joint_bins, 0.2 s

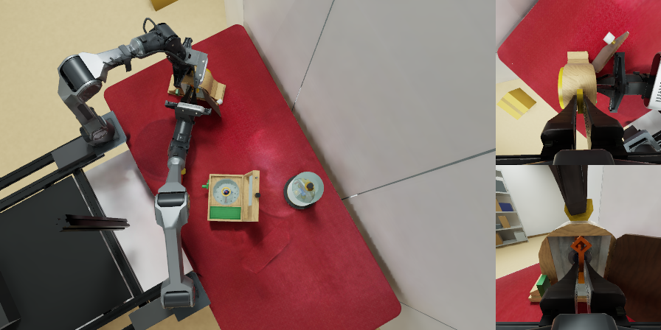R joints 66 158 -109 22 -41 -18, 342 296 84, 63 77 -8, 77 -64 1, 7. L joints 10 101 -74 -9 61 52, 357 321 171, 13 -10 -99, -64 -77 -1, 9. Camera 283 -223 1397, 8 14 -99, 88 -48 0

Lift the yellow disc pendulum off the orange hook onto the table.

128 128 130 125 124 131 0 128 128 128 128 128 128 0
